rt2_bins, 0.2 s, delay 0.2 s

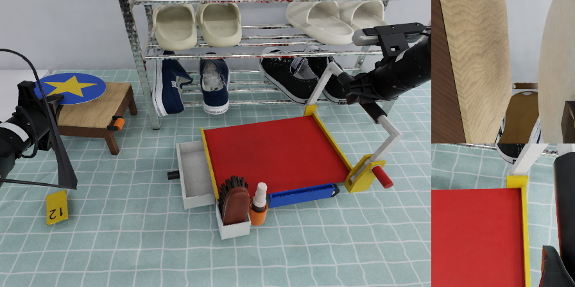R 451 -242 204, 56 10 -82, 17 -98 0, 26. L 475 381 184, 98 -8 -18, 17 -14 98, 4. Camera 6 48 538, 69 0 -72, -1 -100 -1

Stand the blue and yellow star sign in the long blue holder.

0 128 128 128 128 128 128 190 122 114 140 155 135 127 255
